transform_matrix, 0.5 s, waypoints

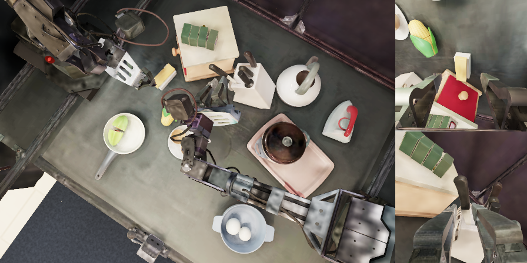R 111 77 150, 95 28 -15, 31 -68 67, 20. L 41 264 91, 35 -32 -88, 18 94 -27, 62. Camera -101 1 726, 14 9 -99, 53 -84 0
right matrix: -0.088 0.307 0.948 0.111 0.676 -0.680 0.283 0.077 0.732 0.666 -0.147 0.150; gripper: 0.020
left matrix: -0.919 0.184 0.348 0.041 0.068 0.945 -0.321 0.264 -0.388 -0.272 -0.881 0.091; gripper: 0.062

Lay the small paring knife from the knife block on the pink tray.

right matrix: -0.056 0.189 0.980 0.114 0.733 -0.659 0.168 0.084 0.678 0.728 -0.102 0.157; gripper: 0.029
left matrix: -0.919 0.185 0.348 0.041 0.068 0.944 -0.322 0.264 -0.388 -0.272 -0.881 0.091
